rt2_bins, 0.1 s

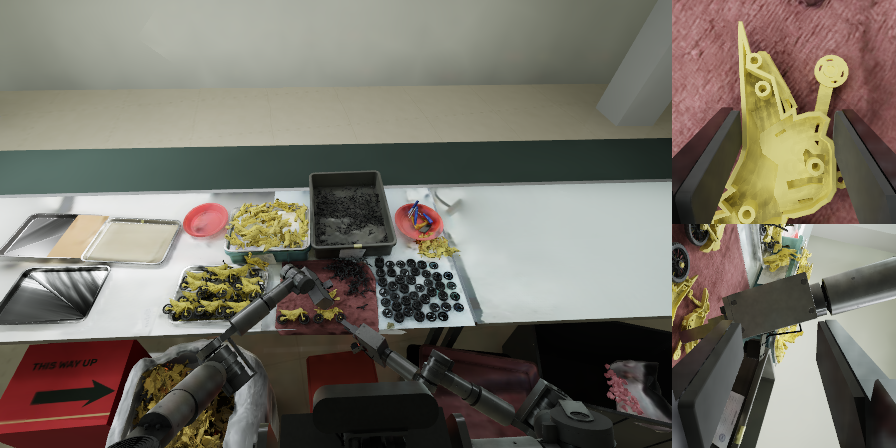R 456 -14 151, 71 68 -18, -2 27 96, 28. L 652 37 22, 23 -45 -86, -89 -45 -1, 35. Camera -98 61 1214, 69 -4 -72, -5 -100 1

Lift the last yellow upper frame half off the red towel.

0 128 128 128 128 128 128 165 128 128 128 128 128 128 173
